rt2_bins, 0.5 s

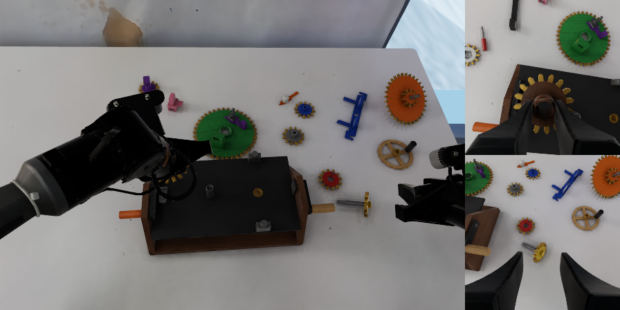R 236 -313 197, 65 14 -75, 20 -98 0, 39. L 294 101 183, 42 -2 -91, 18 -98 11, 24. Camera 2 4 683, 52 -3 -85, -2 -100 2

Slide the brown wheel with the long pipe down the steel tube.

0 128 128 128 128 128 128 152 121 90 100 143 143 88 221
